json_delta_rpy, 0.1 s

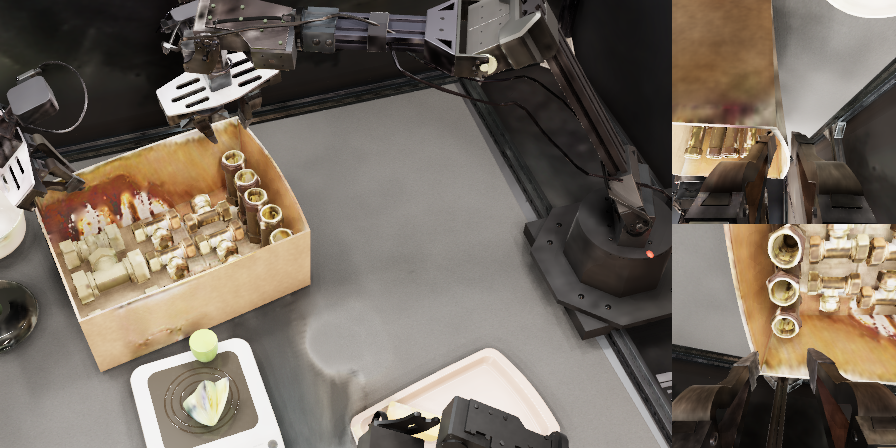R 266 -13 154, 24 -6 -97, -16 98 -10, 37. L 269 195 119, 13 -67 -73, 98 19 1, 11. Camera -609 108 1022, 61 -19 -77, -29 -96 0

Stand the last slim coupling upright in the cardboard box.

{"right": {"position": {"x": -8.3, "y": -22.1, "z": 6.5}, "rotation": {"roll": 0.0, "pitch": 1.2, "yaw": -0.1}, "grip": 0.72}, "left": {"position": {"x": -0.4, "y": 0.5, "z": -0.5}, "rotation": {"roll": 0.2, "pitch": -0.1, "yaw": 0.1}, "grip": 0.58}}
